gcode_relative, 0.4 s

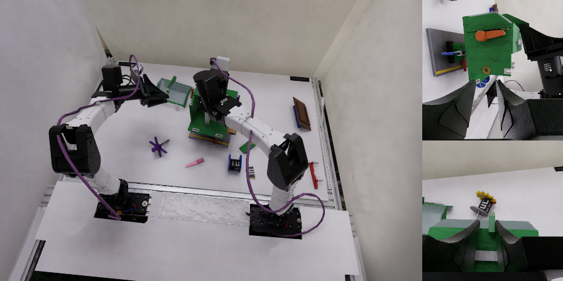R 439 -34 263, 95 -13 -27, -14 -99 -1, 24. L 378 177 228, 47 -83 -28, -8 -36 93, 33. Camera -161 -50 922, 47 3 -88, 10 -99 2

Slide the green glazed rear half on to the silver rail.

T1 G91 G1 X-9.9 Y4.4 Z1.7 A0.0 B0.0 C0.2 S24.1
T2 G91 G1 X0.0 Y0.0 Z0.0 A0.0 B0.0 C0.0 S34.1
